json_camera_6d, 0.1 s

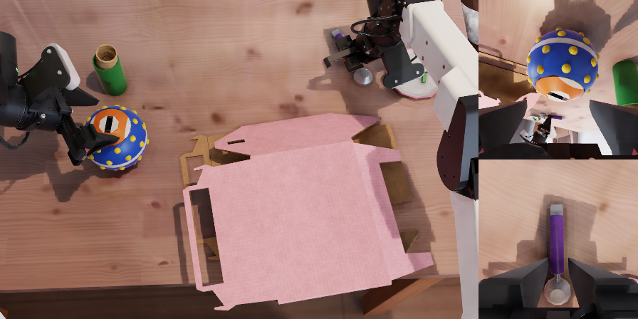R 208 -184 1021, -13 14 98, 91 -37 17, 25. L -209 -59 856, 60 8 79, -49 -75 45, 78. Camera 885, 0 -39 -92
{"right": {"position": [0.208, -0.184, 1.021], "rotation": [-0.391, -0.917, 0.077, 0.911, -0.374, 0.172], "gripper": 0.025}, "left": {"position": [-0.209, -0.059, 0.856], "rotation": [-0.626, 0.662, 0.412, -0.495, -0.745, 0.447], "gripper": 0.078}}

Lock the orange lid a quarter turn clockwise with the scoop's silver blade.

{"right": {"position": [0.208, -0.183, 1.021], "rotation": [-0.394, -0.916, 0.081, 0.911, -0.377, 0.164], "gripper": 0.000}, "left": {"position": [-0.208, -0.059, 0.857], "rotation": [-0.586, 0.579, 0.567, -0.362, -0.813, 0.456], "gripper": 0.078}}
